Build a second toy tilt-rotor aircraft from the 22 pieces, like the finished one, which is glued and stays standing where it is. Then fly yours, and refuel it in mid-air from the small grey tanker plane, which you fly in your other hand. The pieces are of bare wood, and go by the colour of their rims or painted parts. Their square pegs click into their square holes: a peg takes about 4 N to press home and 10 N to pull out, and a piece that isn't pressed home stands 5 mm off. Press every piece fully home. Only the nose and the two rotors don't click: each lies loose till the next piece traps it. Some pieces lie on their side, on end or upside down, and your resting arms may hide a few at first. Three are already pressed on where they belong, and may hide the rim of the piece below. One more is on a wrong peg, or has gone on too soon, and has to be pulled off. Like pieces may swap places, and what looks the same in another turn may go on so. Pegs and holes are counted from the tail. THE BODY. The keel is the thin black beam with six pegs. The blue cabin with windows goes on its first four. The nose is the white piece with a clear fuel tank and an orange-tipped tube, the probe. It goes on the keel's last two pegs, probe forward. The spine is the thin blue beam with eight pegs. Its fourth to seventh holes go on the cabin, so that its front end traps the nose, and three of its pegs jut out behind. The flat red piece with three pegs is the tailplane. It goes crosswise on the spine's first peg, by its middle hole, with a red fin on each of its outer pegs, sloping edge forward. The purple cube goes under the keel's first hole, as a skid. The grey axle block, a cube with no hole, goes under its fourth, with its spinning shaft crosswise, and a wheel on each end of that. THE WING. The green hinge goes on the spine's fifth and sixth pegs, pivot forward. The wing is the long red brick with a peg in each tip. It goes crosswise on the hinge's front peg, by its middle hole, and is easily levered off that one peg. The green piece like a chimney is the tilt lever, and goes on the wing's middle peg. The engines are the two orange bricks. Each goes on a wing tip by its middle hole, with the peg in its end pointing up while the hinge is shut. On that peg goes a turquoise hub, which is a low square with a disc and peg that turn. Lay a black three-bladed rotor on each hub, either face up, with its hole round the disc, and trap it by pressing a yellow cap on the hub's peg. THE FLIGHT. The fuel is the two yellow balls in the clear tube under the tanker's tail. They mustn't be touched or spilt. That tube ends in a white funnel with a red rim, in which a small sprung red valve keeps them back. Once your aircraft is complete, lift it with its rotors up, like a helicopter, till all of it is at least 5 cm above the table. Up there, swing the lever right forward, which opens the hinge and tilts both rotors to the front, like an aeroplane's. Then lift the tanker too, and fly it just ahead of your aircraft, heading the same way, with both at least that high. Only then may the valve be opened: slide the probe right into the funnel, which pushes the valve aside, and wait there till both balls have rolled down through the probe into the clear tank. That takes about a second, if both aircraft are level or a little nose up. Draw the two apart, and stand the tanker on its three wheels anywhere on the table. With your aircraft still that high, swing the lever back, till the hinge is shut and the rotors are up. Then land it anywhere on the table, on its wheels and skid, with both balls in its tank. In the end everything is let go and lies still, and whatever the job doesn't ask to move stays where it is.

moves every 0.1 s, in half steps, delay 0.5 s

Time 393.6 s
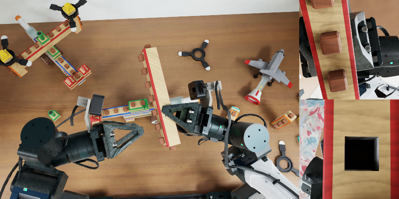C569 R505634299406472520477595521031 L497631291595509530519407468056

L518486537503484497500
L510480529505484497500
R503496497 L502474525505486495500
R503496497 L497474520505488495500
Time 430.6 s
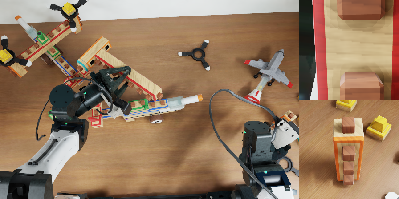C569 R598691301569549553561501421057 L486656333581494558512599493032

R533546516485506505500
R537554525480498506500
R538558531482492508500
R532544538488484507500
R523536542491478504500
R511522540495474503500
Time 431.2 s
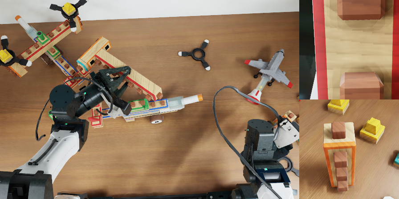C569 R603693302572549548555501416057 L486656333581494558512599493032

R504512536498474501500
R495504530500476500500
R490500526500480500500
R490518514493484503500
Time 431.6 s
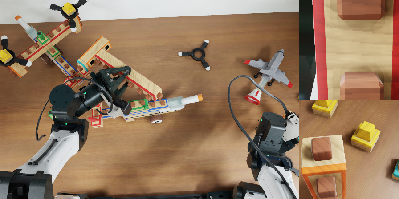C569 R611699307573551546553500415057 L486656333581494558512599493032

R494534507488490505500
R501560502486492507500
R507576504484494508500
R508574508488494507500
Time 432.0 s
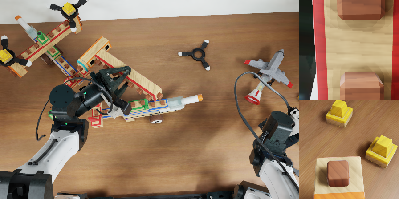C569 R613699311570550552559501419057 L486656333581494558512599493032

R508560516493492504500
R508542520499492504500
R506536520500490502500
R502528519501490502500
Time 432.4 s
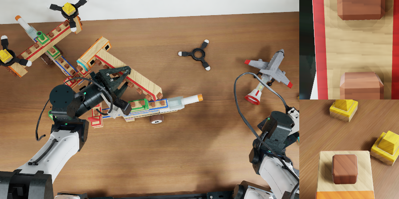C569 R613703312568552551561498421057 L486656333581494558512599493032

R500526516500490502500
R499522514499492504500
R499520512499492504500
R500508516502492500500
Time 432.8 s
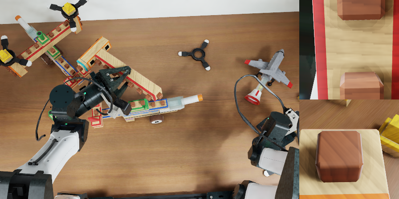C569 R617712315569552551560498420057 L486656333581494558512599493032

R500500518504492499500
R498498516504492501500
R497502512501492502500
R495504511500494502500
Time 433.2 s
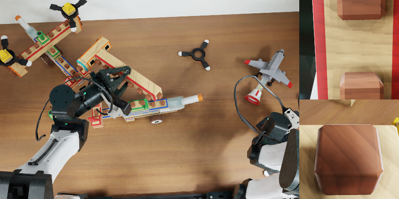C569 R617715316568552552561499421057 L486656333581494558512599493032

R495504511500494502500
R495502511500494502500
R495502511500494502500
R495502511500494502500
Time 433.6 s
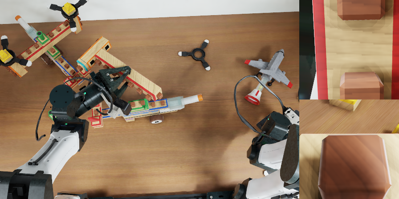C569 R618714317568550553562500421057 L486656333581494558512599493032

R498502510
R500500508
R501498506
R503496505
R503496503
